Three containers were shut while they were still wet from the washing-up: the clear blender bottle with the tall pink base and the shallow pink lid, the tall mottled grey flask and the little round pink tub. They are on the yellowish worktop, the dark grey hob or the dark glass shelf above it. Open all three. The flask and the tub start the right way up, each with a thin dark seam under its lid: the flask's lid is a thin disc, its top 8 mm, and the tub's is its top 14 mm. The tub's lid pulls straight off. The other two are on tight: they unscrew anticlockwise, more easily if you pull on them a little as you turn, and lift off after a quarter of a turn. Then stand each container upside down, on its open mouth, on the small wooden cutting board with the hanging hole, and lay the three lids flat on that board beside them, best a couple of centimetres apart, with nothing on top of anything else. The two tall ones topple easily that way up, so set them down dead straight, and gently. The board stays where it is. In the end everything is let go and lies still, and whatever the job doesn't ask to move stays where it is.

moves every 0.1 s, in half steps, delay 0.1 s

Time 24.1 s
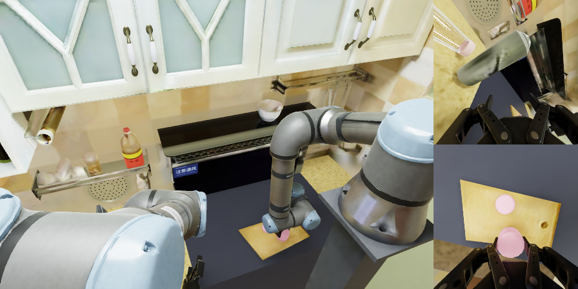C537 R581783443499600500584501554061 L473766400503515599554416510087

R508528501 L411530451504474639500
R504516501501502498514 L419526454503474630500
R502510501500500500513 L424524457499474622500
R502506501500500500513 L437520462499478603500
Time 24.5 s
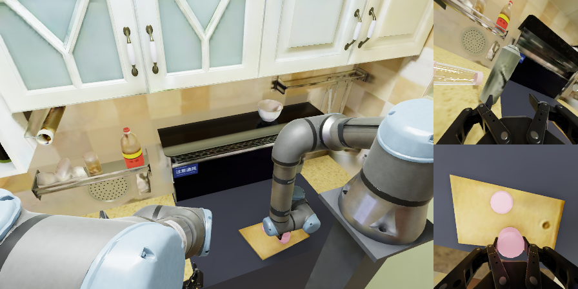C537 R583787443500600500584500553061 L461770394484507598592464518087

R500502500500500500513 L446516467499480586500
R500482500500500500513 L464512475497486558500
R499464502 L476508484498490537500
R499428502 L487506489497494520500
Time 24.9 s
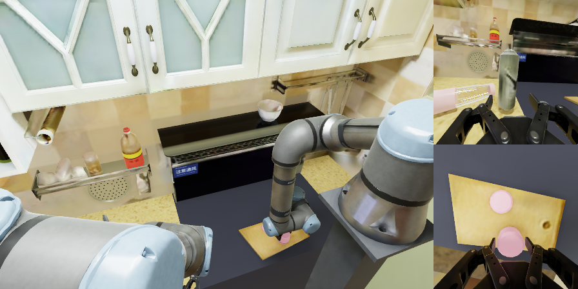C537 R583787442500600500585500553073 L456771391475501597597494525087

R497398508 L494504494499498510500
R498376506 L497504495
R498360506 L499504496
R499388504 L499504496
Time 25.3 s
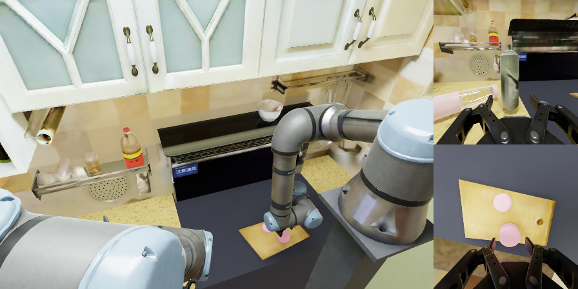C537 R583777442500600499585500553073 L455771391474500597597500526087

R499422504 L499504497
R499454504 L499504497
R499476504 L499504497
R498488506 L499504497
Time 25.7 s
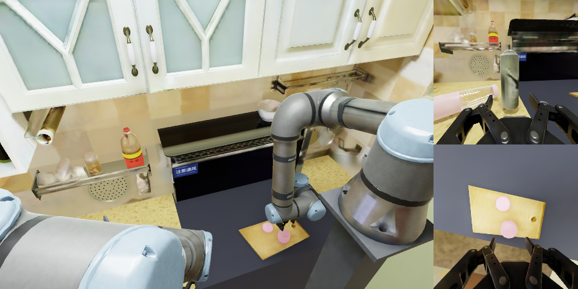C537 R583767442500600499585500553073 L455771391474500597597500526087

R498492506
R498496506
R499498504
hold
